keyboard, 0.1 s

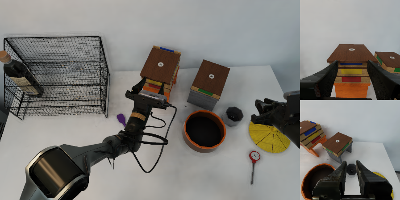R 339 545 305, -13 53 84, 99 -1 15, 21. L 11 598 414, 34 0 94, 94 0 -34, 60. Camera 792, 0 87 50, 100 0 0

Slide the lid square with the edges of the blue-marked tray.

R> x1 L> w3
